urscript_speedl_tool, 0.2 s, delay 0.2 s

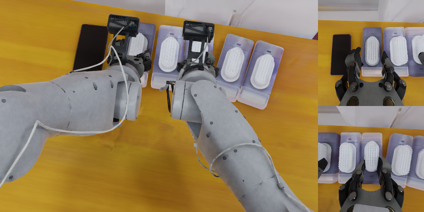R 100 819 405, 9 69 72, 99 0 -12, 34. L -62 814 428, 10 64 76, 99 0 -13, 55. Camera 882, 0 95 33, 100 0 0

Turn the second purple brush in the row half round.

speedl(in_tool([0.128, 0.003, -0.135, 0.00, -0.03, 0.00]), a=5) # right
rq_move(255) # right
speedl(in_tool([0.130, 0.007, -0.148, -0.14, -0.01, 0.13]), a=5) # left
rq_move(136) # left
